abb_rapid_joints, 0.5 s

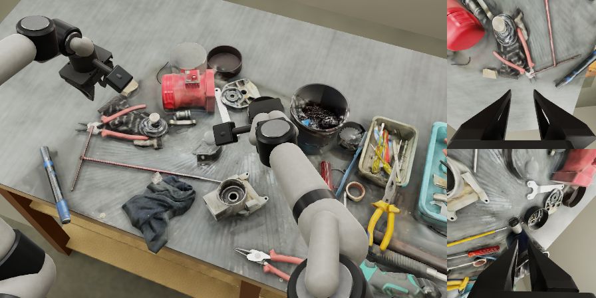R joints -104 34 -97 -85 15 10 -42, 540 -93 129, 45 9 -89, 76 48 44, 17. L joints 20 151 40 -99 54 -4 -75, 505 304 137, -1 0 -100, -98 18 1, 41. Camera 4 -191 947, 48 18 -86, 35 -94 0
T_ROB_R: MoveAbsJ [-104.3,33.8,-96.8,-85.1,15.0,10.1,-42.3], vmax, fine, tool0;
T_ROB_R: g_MoveTo 17.2;
T_ROB_L: MoveAbsJ [19.9,150.6,40.0,-99.1,54.1,-4.1,-75.0], vmax, fine, tool0;
T_ROB_L: g_MoveTo 41.0;

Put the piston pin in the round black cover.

T_ROB_R: MoveAbsJ [-106.7,36.3,-97.9,-88.6,16.2,10.5,-42.5], vmax, fine, tool0;
T_ROB_R: g_MoveTo 17.8;
T_ROB_L: g_MoveTo 42.3;
